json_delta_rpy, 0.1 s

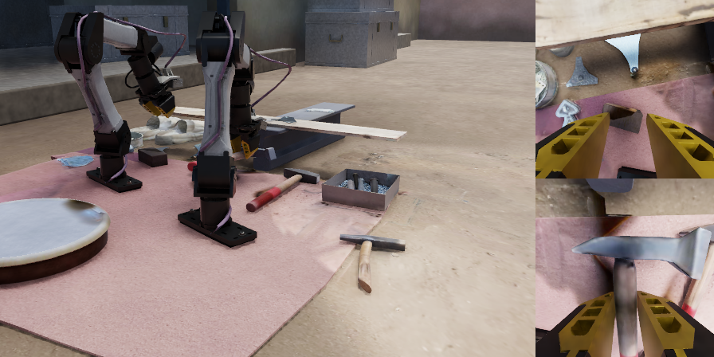R 274 15 75, 8 3 -100, 37 -93 0, 24. L 225 334 148, 42 5 -90, 14 -99 1, 44. Camera -660 -1143 454, 63 72 -29, 75 -66 0

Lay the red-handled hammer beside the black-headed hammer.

{"right": {"position": {"x": -0.3, "y": -0.3, "z": -10.2}, "rotation": {"roll": 0.0, "pitch": -0.2, "yaw": 0.0}, "grip": 0.00}, "left": {"grip": 0.46}}
